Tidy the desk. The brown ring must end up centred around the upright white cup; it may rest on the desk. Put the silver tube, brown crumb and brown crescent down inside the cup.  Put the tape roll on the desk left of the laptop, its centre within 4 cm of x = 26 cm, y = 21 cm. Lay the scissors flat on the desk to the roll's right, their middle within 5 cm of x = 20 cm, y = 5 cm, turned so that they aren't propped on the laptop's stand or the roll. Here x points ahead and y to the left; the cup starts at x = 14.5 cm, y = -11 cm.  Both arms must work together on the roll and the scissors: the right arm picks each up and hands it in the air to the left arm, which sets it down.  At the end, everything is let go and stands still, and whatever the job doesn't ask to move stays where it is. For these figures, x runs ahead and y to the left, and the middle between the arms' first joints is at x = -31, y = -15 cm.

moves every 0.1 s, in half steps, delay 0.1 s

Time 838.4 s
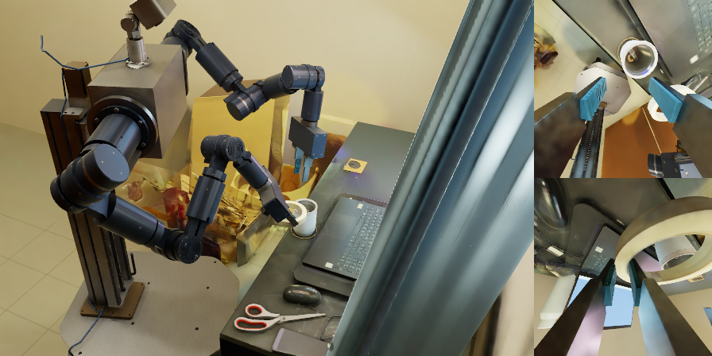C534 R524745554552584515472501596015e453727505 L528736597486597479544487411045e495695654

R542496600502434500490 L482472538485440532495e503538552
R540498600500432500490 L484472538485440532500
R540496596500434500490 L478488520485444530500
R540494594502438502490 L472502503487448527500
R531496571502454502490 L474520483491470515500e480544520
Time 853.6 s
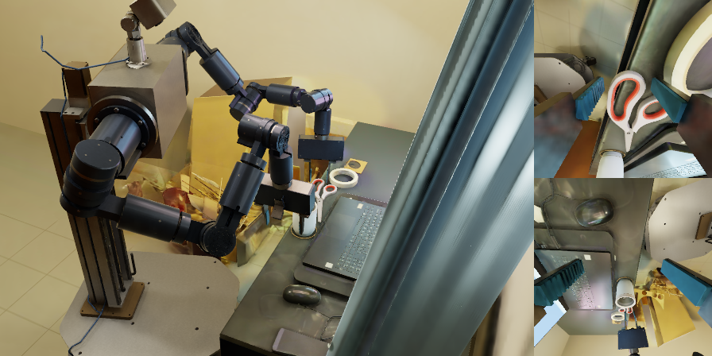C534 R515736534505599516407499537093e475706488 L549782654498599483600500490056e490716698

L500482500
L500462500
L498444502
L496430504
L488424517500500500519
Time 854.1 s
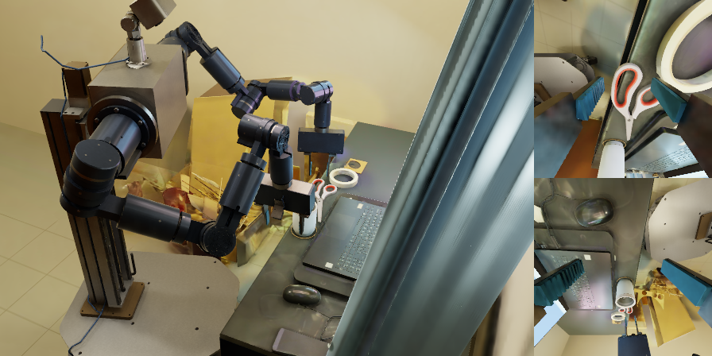C534 R515736534505599516407499536093e475706488 L549773654498599483599500490056e492714699

L477422530500500500519
L470428537500500500521
L468434541500500500517
L475450535e497496514
L482464524e501494510
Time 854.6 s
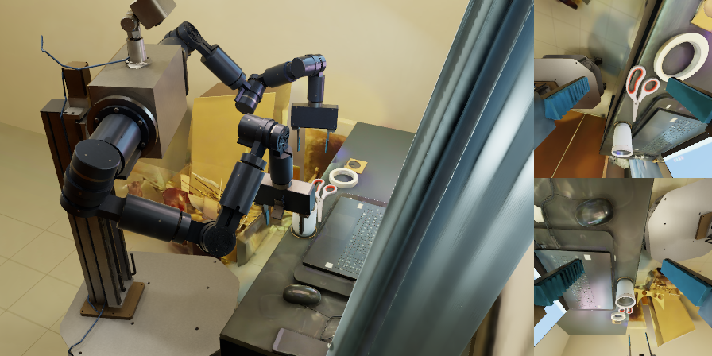C534 R515736534505599516407499537093e475706488 L542753663498599483600500490093e492711705

L491482511
L498496504
hold
hold
hold
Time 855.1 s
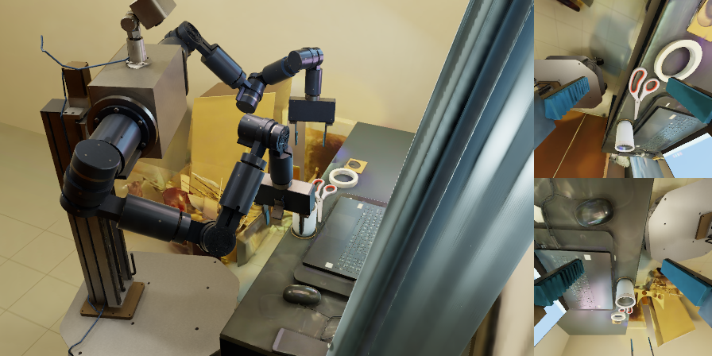C534 R515736534505599516407499537093e475706488 L541750665498599483599500490093e492710707

hold
hold
hold
hold
hold
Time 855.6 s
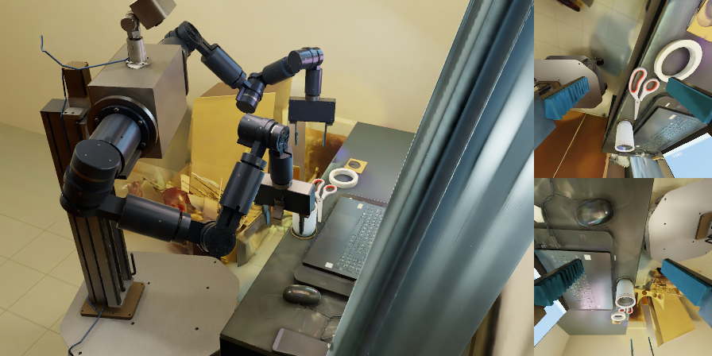C534 R515736534505599516407499537093e475706488 L541750665498599483599500490093e492710707

hold
hold
hold
hold
hold
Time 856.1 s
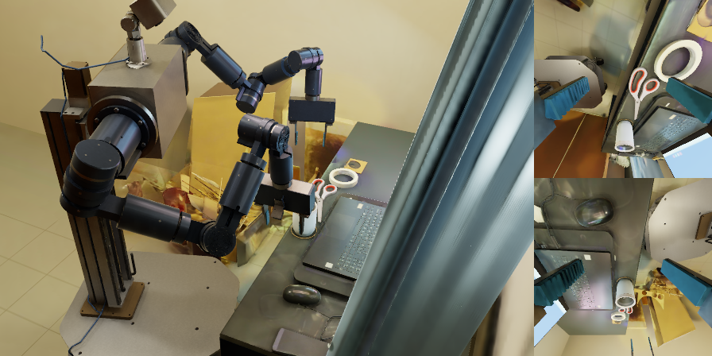C534 R515736534505599516407499537093e475706488 L541750665498599483599500490093e492710707

done
